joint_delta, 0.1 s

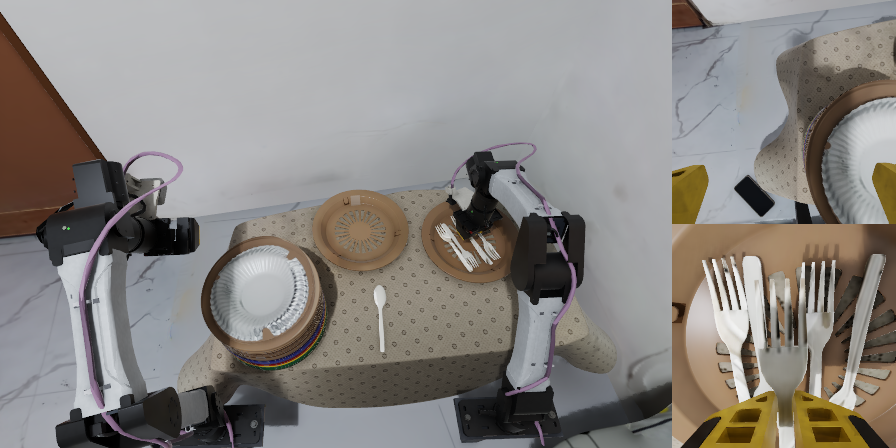R joints 1 127 103 -66 0 -23, 430 -306 51, 1 0 -100, 40 -92 1, 9. L joints 14 77 99 -82 5 11, 278 362 317, 50 2 -87, 2 -100 -1, 94. Camera -118 43 943, 55 0 -83, -3 -100 -1

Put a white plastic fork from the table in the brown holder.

R496514489519500493491
